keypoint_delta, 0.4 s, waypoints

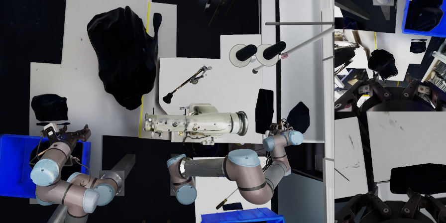R 725 1432 -93, 2 100 0, 15 -1 99, 88. L -385 968 -28, -1 87 49, -100 -1 -1, 87. Camera 1485, 2 100 4, 100 -2 0

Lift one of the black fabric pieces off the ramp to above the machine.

R499520498494499501496500501
